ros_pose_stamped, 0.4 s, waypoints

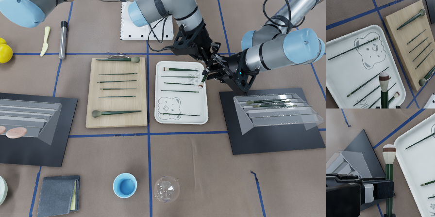R 396 219 183, 28 50 -82, -39 -72 -57, 8. L 446 204 189, -28 -50 -82, -40 -71 57, 25. Camera 847 -13 808, -40 8 -91, 6 100 6
right_pose: {position: {x: 0.3962, y: 0.2187, z: 0.1828}, orientation: {x: -0.924, y: 0.236, z: -0.075, w: 0.292}}
right_gripper: {position: 0.0076}
left_pose: {position: {x: 0.4464, y: 0.2044, z: 0.1892}, orientation: {x: 0.923, y: -0.242, z: -0.076, w: 0.291}}
left_gripper: {position: 0.0246}

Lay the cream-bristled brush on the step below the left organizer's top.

right_gripper: {position: 0.0000}
left_pose: {position: {x: 0.4429, y: 0.2034, z: 0.1811}, orientation: {x: 0.923, y: -0.238, z: -0.075, w: 0.291}}
left_gripper: {position: 0.0003}
